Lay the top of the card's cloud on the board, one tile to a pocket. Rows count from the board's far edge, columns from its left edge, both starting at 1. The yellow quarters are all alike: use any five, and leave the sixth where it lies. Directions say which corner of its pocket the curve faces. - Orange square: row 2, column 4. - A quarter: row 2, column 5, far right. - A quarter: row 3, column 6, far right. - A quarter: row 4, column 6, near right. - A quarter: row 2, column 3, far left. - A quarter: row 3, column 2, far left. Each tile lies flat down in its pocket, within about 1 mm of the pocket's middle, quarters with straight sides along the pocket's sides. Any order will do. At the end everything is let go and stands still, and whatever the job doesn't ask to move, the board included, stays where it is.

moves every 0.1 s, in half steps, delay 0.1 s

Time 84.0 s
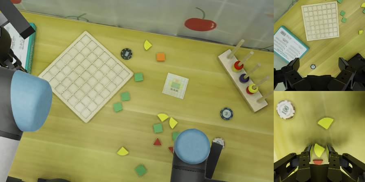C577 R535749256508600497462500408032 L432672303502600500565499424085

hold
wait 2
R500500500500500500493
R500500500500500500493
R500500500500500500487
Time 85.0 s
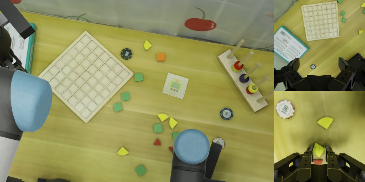C577 R535749256508600497462500407022 L432672303502600500565499424085

R500496500
hold
hold
hold
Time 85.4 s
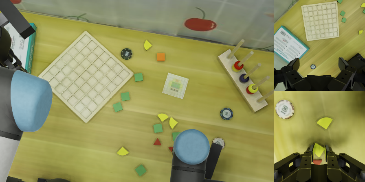C577 R535749255508600497462500407022 L432672303502600500565499424085

hold
hold
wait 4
R502492500500500500490
R502482500
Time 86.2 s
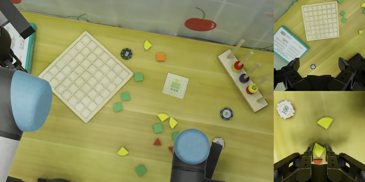C577 R535749256508600497462500407022 L432672303502600500565499424085

R495472507
R490466513
R474464529
R461466543
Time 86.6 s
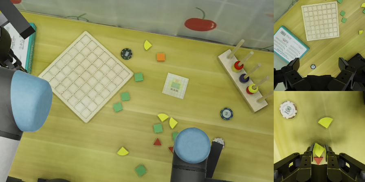C577 R534746257508600497462500407022 L432672303502600500565499424085

R440468564500496500490
R426472580
R407478598500494500490
R393482612500492500490
